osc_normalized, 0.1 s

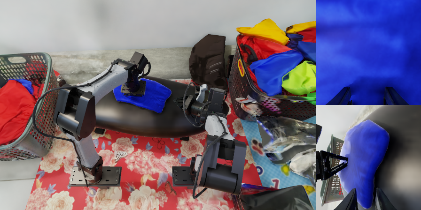R 288 -135 331, 58 74 -35, 9 -48 -87, 21. L 350 55 306, 27 -3 -96, -12 -99 -1, 34. Camera -190 -48 1046, 54 0 -84, 0 -100 0

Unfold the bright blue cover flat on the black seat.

[-0.002, 0.011, -0.007, -0.002, 0.004, 0.009, 0.55, 0.000, 0.000, 0.000, 0.000, 0.000, 0.000, 0.31]
